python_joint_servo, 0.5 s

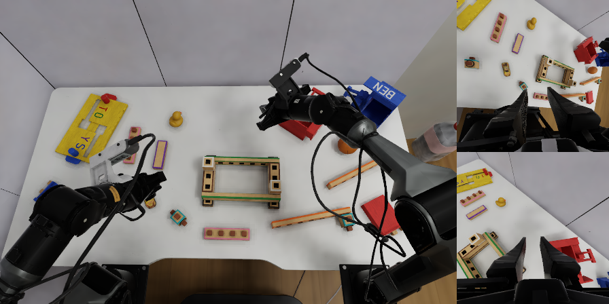R joints 23 103 -74 27 26 -39, 433 -73 192, 52 45 -72, 66 -75 1, 29. L joints -28 52 -46 0 60 -51, 194 208 242, 40 -23 -89, 32 -87 37, 38. Camera 12 8 854, 40 3 -92, 0 -100 -4
right.servo_j([0.404, 1.796, -1.300, 0.467, 0.446, -0.685])
right.gripper.move(0.029)
left.servo_j([-0.488, 0.911, -0.810, -0.005, 1.053, -0.882])
left.gripper.move(0.038)

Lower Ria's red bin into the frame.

right.servo_j([0.295, 1.916, -1.439, 0.308, 0.730, -0.739])
right.gripper.move(0.028)
